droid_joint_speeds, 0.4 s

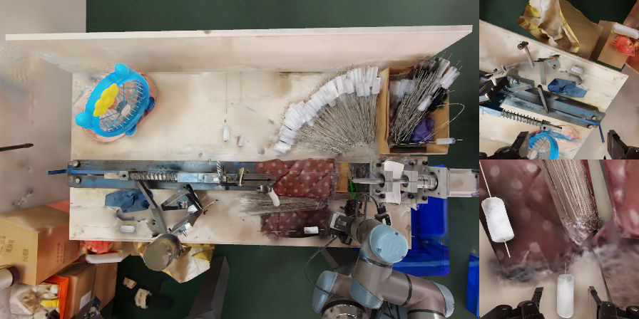R joints 54 -115 158 -134 -88 91, 248 -310 23, 1 2 -100, 81 -59 0, 52. L joints 72 -126 112 -102 -82 -16, 372 356 416, 45 -1 -89, 0 100 -1, 87. Camera 533 -90 965, 1 4 -100, -34 -94 -5

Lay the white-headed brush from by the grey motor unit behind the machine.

[0.00, 0.00, 0.00, 0.00, -0.01, 0.01, 0.99, 0.00, 0.00, 0.00, 0.00, 0.00, 0.00, 0.00]
